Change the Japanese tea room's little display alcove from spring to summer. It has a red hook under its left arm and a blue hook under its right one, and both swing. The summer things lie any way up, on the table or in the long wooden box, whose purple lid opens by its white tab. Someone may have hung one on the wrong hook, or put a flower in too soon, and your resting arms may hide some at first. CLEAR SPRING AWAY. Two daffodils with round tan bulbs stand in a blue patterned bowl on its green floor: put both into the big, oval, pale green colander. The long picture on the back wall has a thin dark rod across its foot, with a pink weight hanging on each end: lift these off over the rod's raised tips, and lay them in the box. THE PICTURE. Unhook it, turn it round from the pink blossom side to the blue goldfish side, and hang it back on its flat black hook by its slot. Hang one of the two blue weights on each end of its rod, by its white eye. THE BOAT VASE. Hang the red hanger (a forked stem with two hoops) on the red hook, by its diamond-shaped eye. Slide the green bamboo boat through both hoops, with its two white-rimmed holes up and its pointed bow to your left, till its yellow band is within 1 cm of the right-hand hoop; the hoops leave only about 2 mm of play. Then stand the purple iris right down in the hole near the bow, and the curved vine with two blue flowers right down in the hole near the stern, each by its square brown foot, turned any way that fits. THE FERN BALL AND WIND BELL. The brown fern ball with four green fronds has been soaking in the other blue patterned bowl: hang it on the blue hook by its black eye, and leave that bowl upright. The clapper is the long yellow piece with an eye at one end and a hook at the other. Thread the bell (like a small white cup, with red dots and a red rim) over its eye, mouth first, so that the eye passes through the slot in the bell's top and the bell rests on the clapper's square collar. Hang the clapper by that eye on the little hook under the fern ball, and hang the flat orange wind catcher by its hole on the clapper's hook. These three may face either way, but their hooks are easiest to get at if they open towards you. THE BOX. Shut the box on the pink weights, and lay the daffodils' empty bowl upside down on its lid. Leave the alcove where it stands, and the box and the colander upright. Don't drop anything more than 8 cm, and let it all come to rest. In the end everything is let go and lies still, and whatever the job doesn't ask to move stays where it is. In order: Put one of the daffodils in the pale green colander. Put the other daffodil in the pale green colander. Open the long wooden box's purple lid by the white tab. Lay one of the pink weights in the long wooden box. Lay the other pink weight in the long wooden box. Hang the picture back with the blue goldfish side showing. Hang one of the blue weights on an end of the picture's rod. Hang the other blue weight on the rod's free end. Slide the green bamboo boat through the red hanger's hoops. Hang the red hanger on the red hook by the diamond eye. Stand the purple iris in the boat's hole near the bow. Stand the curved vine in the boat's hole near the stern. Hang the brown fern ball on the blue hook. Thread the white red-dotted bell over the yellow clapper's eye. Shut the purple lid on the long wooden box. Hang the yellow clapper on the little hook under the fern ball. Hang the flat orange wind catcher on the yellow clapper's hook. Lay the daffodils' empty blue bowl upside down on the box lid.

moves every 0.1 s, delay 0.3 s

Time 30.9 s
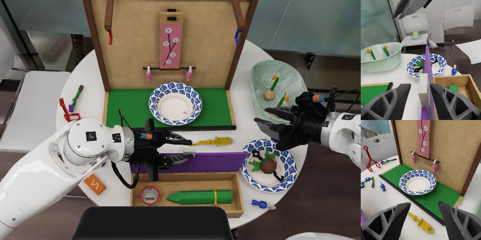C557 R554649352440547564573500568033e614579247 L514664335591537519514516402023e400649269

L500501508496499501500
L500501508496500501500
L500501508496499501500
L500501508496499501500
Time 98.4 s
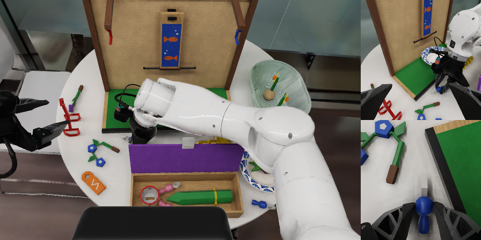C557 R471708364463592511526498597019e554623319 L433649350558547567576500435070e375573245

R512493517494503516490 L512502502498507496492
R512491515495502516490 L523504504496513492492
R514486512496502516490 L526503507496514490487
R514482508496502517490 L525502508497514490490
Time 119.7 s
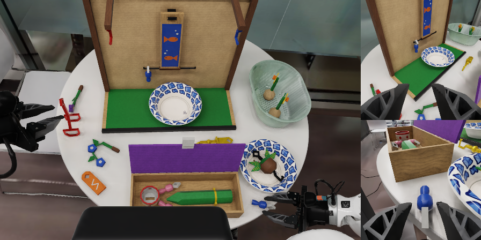C557 R568708313412539527530501595030e613619249 L433649350558547567575500434027e378566250

R500500500500500500483
R500499501500500500483
R500499501500500500483
hold
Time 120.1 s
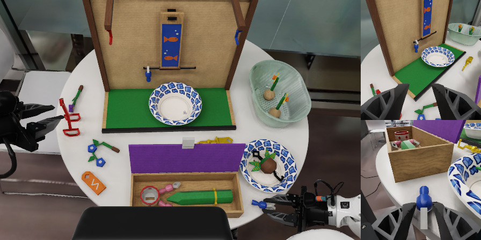C557 R568708313412539528531501595019e613617250 L433649350558547567575500434027e378566250

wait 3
R499485501 L509499506506498504500
R498470501 L518499511513497508500
R498477499500500499490 L520499504509499504500
R491480498497503500490 L517499503506500502500
R486474498495506501490 L515498507509499504500
R482471496493505500490 L518498506510499505500
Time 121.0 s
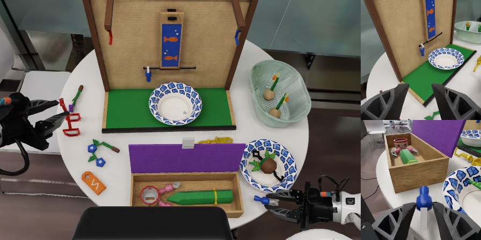C557 R567700314413539529532500595019e615604257 L437649353552543574577513438027e377569251

R488482492494503500490 L514500503506499503500
R486481499496505501490e496478501 L515498503506499503500
R482476506496508502490e496477495 L517497505509499505500
R478470509497509503490 L520496505510499504500
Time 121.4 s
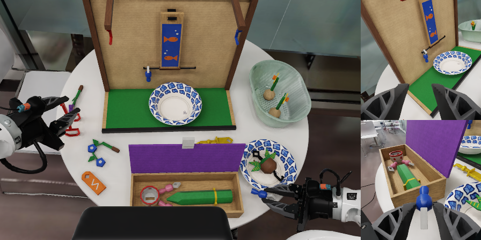C557 R562690314415540534540507591019e613584272 L442648356548537580577526441027e375576253

R486480505498506502490 L514497504506499502500
R484483506497505503490e498489492 L514496503506499503500
R480480512496507504490e499489488 L517495505509499505500
R475475514497508505490 L521494505510499504500
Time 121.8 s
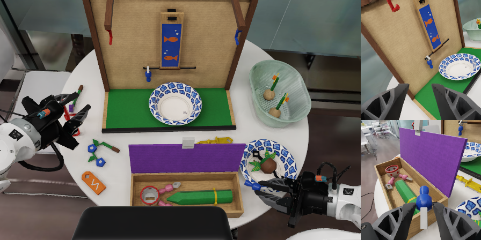C557 R555680317418540542550512586019e610575272 L448648359544531584575538447027e373589253

R483483509498505503490 L514495504507499502500
R483485510498505503490 L514494503507499503500
R479482516497507505490e500496492 L517494503509498505500
R474478517497507506490e501497491 L521494503509498504500
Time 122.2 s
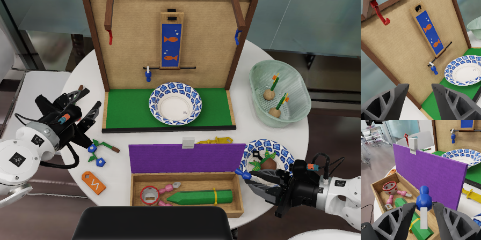C557 R547672321421538547557519580019e609570270 L454646361541523588573550453027e373608252

R482484513498505504490 L515496502506499503500
R482486513498504504490 L515496501506499503500
R479484518497506505490 L518494502509498505500
R475480520496506506490 L521494502509499505500
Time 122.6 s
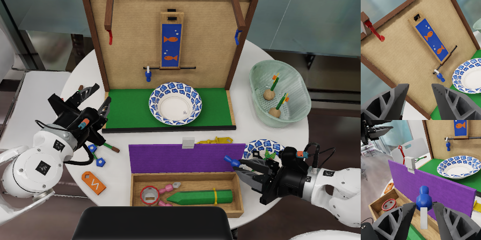C557 R538665327423536553563527573019e609569268 L460644363537516592569561462027e377622254

R482486514497504504490 L515497502505499503500
R482486514498503504490 L514497501506498503500
R479485519496505505490 L517494501509498505500
R475482522496505506490 L521495501509498505500
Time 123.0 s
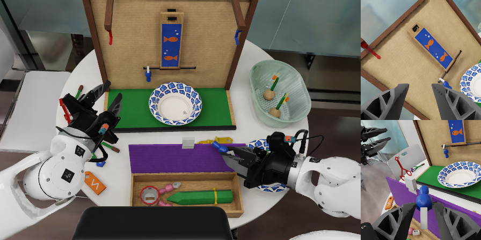C557 R530659334425534557567535566019e610570268 L467641364534508594565570471027e383632257

R482487514497503505490 L515497501506499504500
R483486515496503505490 L515497500505499504500
R480486520494504505490 L517494500508497505500
R476481523495504506490e511550493 L522494499509497505500
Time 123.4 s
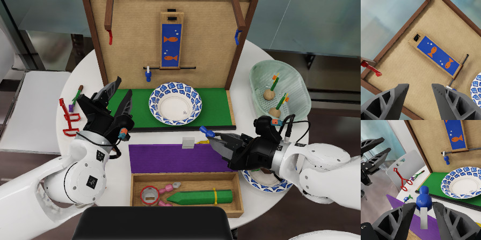C557 R522654341427533560568543559019e612577267 L474639364531499595560578481027e389640261

R484486517497503504490e506534497 L515498500506498504500
R487484519497504505490 L515497500506498504500
R482485522493504505490 L517494499508497506500
R479484524493503504490 L521494498509497506500
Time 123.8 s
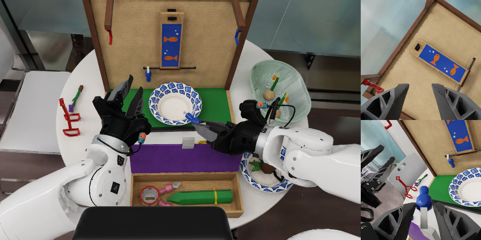C557 R514648348428533561568552552019e613585269 L480637365528490596554584493027e395645266

R486489517496502502490 L514497499506498503500
R486489517495502502490 L507501500
R483486522492503504490
R481483524492502503490 Le503505494
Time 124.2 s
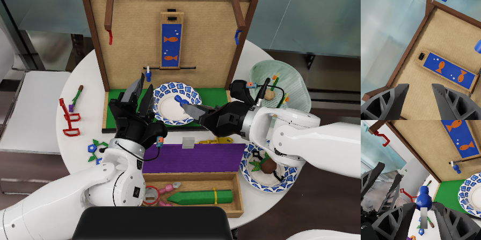C557 R507643355428535560566561544019e610580278 L486634365525482595548588504027e400648270

R487488518494502502490 Le504506493
R489489515495502502490
R491491514494502502490
R492490514496501501490
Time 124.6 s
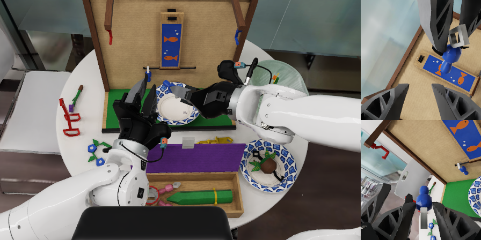C557 R499637363429538559564569533019e603574287 L487634365525481595547588505027e402650270

R494493512497501501490
R495494510497501501490
R496496508 Le503505494
R497496507498501500490 Le503505493
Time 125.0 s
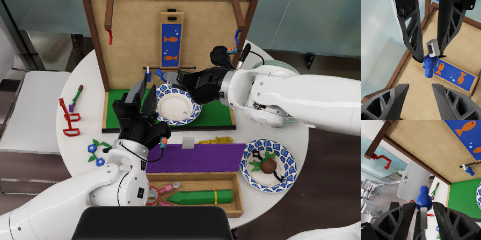C557 R495633368428541557563573527019e600572291 L487634365525481595547588505027e402651269

R498497506
R498496506498501501490e500505503
R498497506e501506503
R498496506499501501490
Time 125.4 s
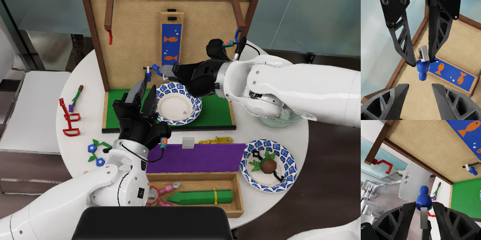C557 R493631370429542556563574524019e598571293 L487634365525481595547588505027e403651268

R500498504
R501500502 Le502503495
R502501502 Le502503495
R501501502
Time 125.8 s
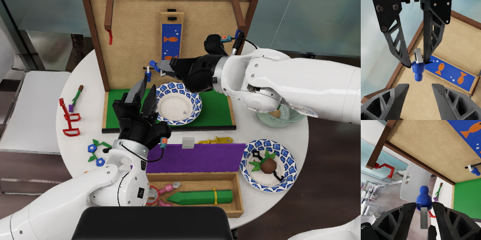C557 R492630371428543555562576522019e598572294 L487634365525481595547588505027e403652267

R501500502
hold
hold
hold
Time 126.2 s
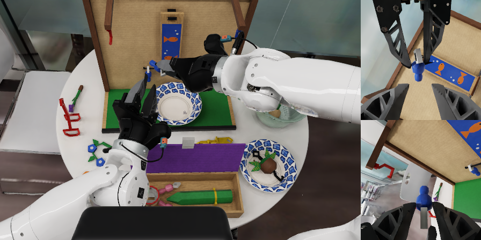C557 R492630371428543555562575522019e597572295 L487634365525481595548588505027e404652267

hold
L501498509
L501497517
L500496516501501500500
L501497513
L501498512
L501498511
L501499508e507504500
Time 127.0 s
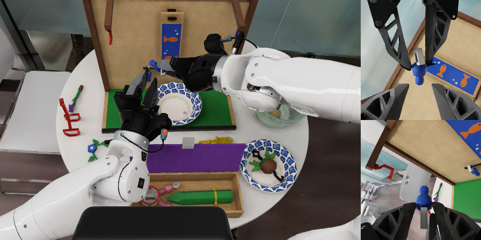C557 R492630371429543555562575522019e597572295 L488633371526481595547588505027e405652269

L501499507e507505499
L501499507
L501498507
L502497507
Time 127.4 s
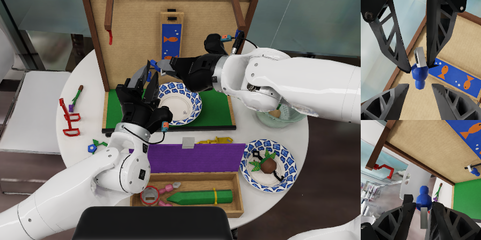C557 R492630371429543555562575522019e597572295 L488633374526481595548588505027e407653271

L501499505
L500499502500500499473
L500500500500500499473
L500500500500500500487
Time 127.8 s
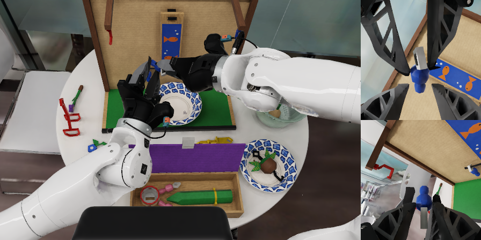C557 R492630371429543555562575522019e597572295 L489632377526481595547588505027e408653272

L500500500500500500487
L500500500500500500487
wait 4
R500500500500500500514
hold
R500500500500500500496
R500500500500500500489
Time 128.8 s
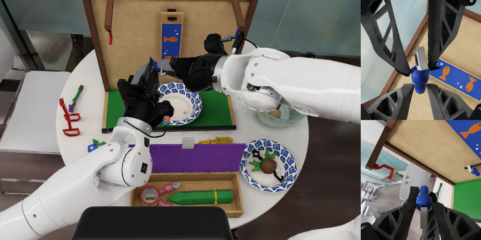C557 R492630371429543555562575522020e597572295 L489632377526481595548588505014e409653272

R500500500500500500495
hold
hold
hold
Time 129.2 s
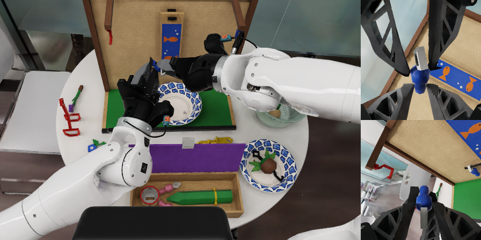C557 R492630371429543555562575522020e597572295 L489632377526481595548588505014e409653272

R500500500500500500518
R500500500500500500518
R500500500500500500510
hold
hold
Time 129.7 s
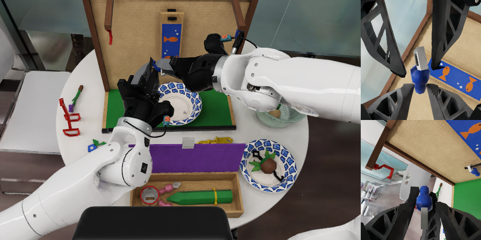C557 R492630371429543555562575522036e598572294 L489632377526481595548588505014e409653272

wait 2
R511494492
R521487483
R520488482
R523493484502498497500
R529496485505497494500
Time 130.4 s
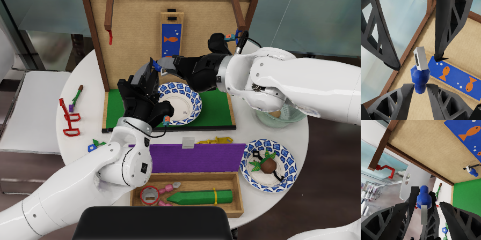C557 R497628369429543556562575522037e601573289 L489632377526481595548588505014e409653272

R524497489504498496500
R523503491505496494500 L501505505498503494490
R530508492509495490500 L502510510496506489490e505507491
R524506494507497493500 L499510509496505491490
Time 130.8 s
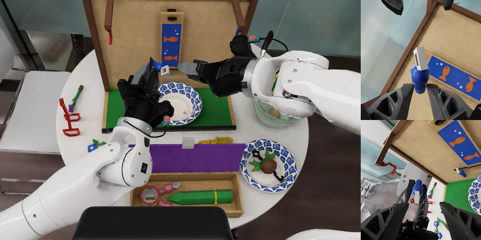C557 R507625364430544556565571527037e609578278 L489632377526481595548588505014e409654272

R522507493506496493500 L499510508496505491490
R528510492508494490500 L502511509495506489490
R524508495507496493500 L500510508496504491490
R523510495507497493500 L501508507495505492490
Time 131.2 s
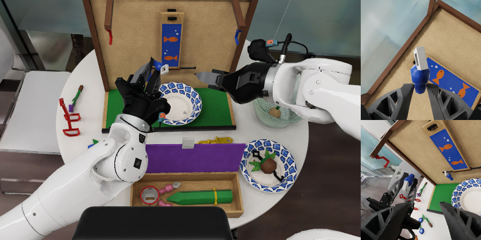C557 R517628362432546557571559538037e613585270 L490635380531481593559581497014e410655270

R528514493509496491500 L504510507493507490490
R522511493507496494500 L502507506495505492490
R521512493507496494500 L503508504493505493490
R526515493509496491500 L507509504491507491490
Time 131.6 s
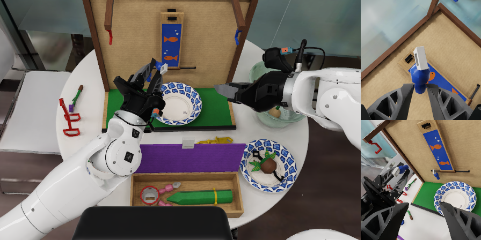C557 R530633359435548558576541551037e616598260 L491639383538483591571569484014e411656269

R523515494506497493500 L505506503493505493490
R522515494507497493500 L506506502492504494490
R527518493509496491500 L510506500490506493490
R522516493507497493500 L508504500492505495490
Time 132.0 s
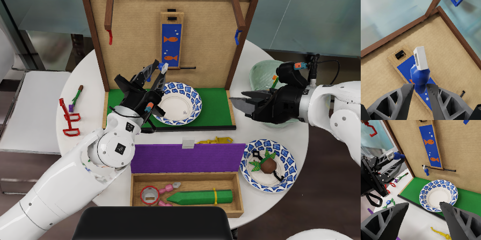C557 R539638357436548560576527560037e615610251 L493643384543488589576558471014e412656269

R523516493508498493500 L508503500490504496490
R526519492510497492500 L512505497487504496490
R522518493507498493500 L511500497491504497490
R511509496502499497500 L515501495489503498490
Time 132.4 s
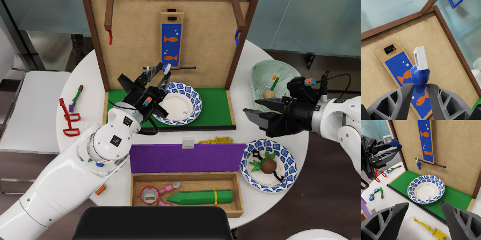C557 R549645354438548563574508566037e613616243 L497646384549498587577546457014e413657270

R502502498 L519504493484502499490
L524501491483501500490
L523502493483499502490
L524504495484497502490
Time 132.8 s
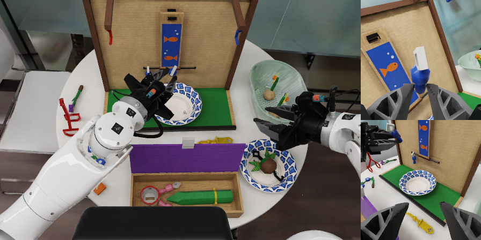C557 R555649353440547564573500568037e611618238 L503649382553514584577534446014e418657274

L525507497484495503490
L525514503485492503490e538496521
L524517508486490502490e519482535
L519524514489490502490
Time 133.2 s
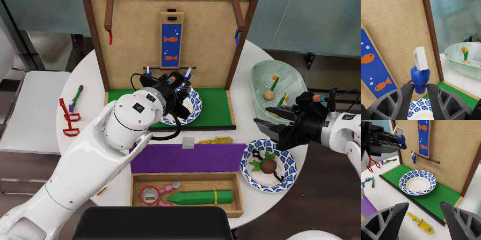C557 R554649352440547564573500568037e611618238 L512652380547538580579523443014e429657281

L515526520492489502490
L514526517492491500490e527493510
L509523520495491499490e517491512
L506523525498491499490
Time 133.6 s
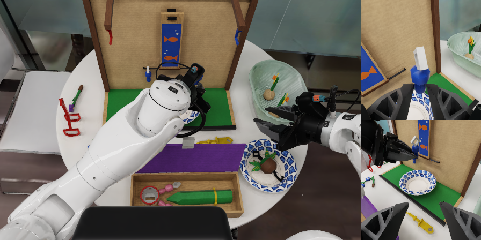C557 R554649352440547564573500568037e611618238 L520661386534551579587515453014e441654290

L508527523497492498490
L503518515498495499490
L502517516500495498490
L502520523501493496490
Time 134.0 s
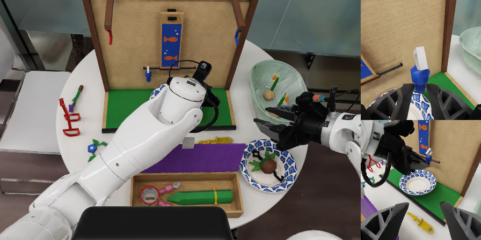C557 R554649352440547564573500568037e611618238 L523670395525554580593510464014e449651294

L502524523500494496490e510488511
L501517516499496498490e506490509
L500513513500497499490
L503512513501497497490
